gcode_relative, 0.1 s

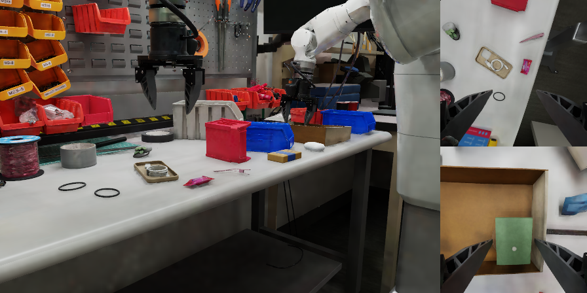R 501 -392 47, 5 12 -99, 99 -11 4, 77. L 420 320 166, 0 0 -100, -99 -13 0, 82. Camera -127 840 239, 61 -76 -20, -78 -63 0

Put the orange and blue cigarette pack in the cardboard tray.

T1 G91 G1 X0.4 Y0.3 Z9.1 A0.0 B0.0 C0.0 S75.9
